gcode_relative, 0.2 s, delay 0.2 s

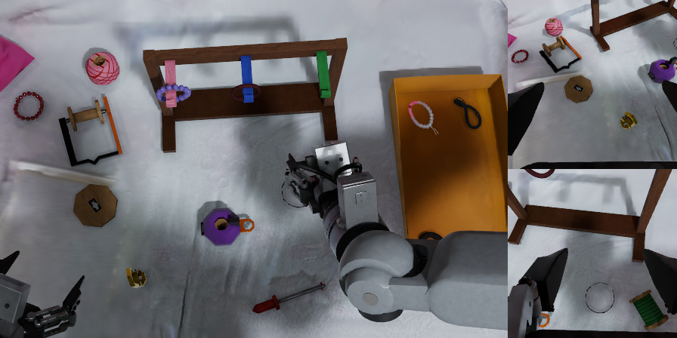R 514 -25 220, 72 25 -64, 29 -96 -4, 66. L 304 332 278, 80 -21 -57, -29 -96 -4, 98. Camera 146 40 1229, 32 2 -95, 7 -100 0

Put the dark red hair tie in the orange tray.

T1 G91 G1 X10.6 Y29.5 Z14.5 A0.6 B-5.0 C-1.2 S66.9
